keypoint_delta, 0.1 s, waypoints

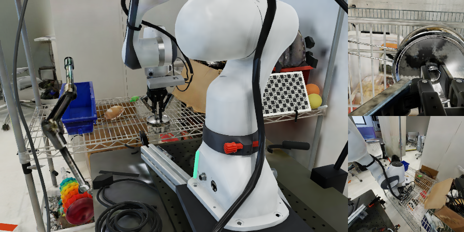R -67 406 1024, 1 100 1, -93 2 -38, 18. Camera 467, 0 37 93, 100 1 0

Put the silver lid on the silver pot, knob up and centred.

R502510495480501491512499505
